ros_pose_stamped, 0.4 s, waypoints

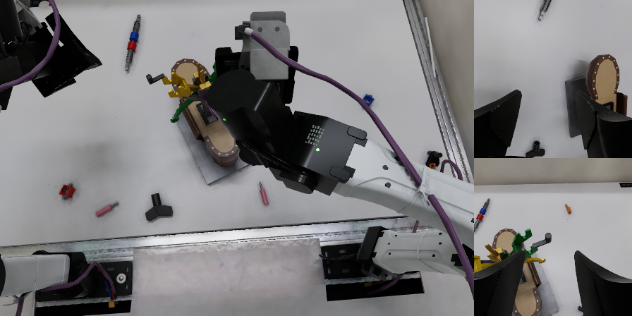R 301 -71 316, 98 -4 -21, -4 -100 0, 59. L 383 252 220, 67 -13 -73, 26 -89 39, 66. Camera -30 -28 804, 33 -1 -94, -7 -100 -1
right_pose: {position: {x: 0.3009, y: -0.0712, z: 0.3157}, orientation: {x: 0.777, y: -0.017, z: 0.630, w: 0.011}}
right_gripper: {position: 0.0593}
left_pose: {position: {x: 0.3829, y: 0.2519, z: 0.2196}, orientation: {x: 0.910, y: 0.193, z: 0.338, w: 0.141}}
left_gripper: {position: 0.0661}

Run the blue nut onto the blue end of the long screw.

right_pose: {position: {x: 0.3027, y: -0.0701, z: 0.3177}, orientation: {x: 0.775, y: -0.020, z: 0.631, w: 0.006}}
right_gripper: {position: 0.0603}
left_pose: {position: {x: 0.5076, y: 0.2326, z: 0.1829}, orientation: {x: 0.918, y: 0.006, z: 0.390, w: 0.068}}
left_gripper: {position: 0.0586}
